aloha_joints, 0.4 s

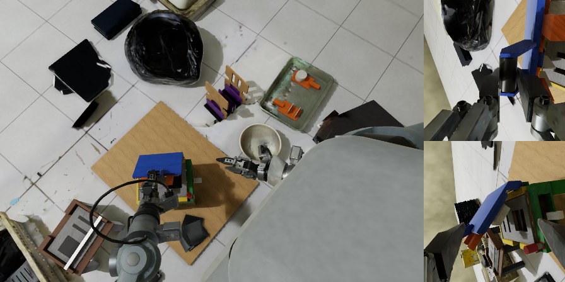R joints -116 34 3 127 113 28 -15, 243 -136 303, 83 38 -40, -37 -17 -91, 78. L joints 47 -29 27 -131 46 20 32, 372 37 346, 57 -54 -62, -45 43 -78, 17. Camera 123 51 1200, 21 -23 -95, -75 -67 0
[0.826, -0.513, 0.469, -2.291, 0.799, 0.342, 0.562, 0.17, -2.025, 0.595, 0.044, 2.216, 1.981, 0.483, -0.265, 0.77]

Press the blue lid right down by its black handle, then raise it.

[0.709, -0.700, 0.442, -2.221, 0.814, 0.333, 0.752, 0.00, -2.025, 0.595, 0.044, 2.216, 1.981, 0.483, -0.265, 0.77]
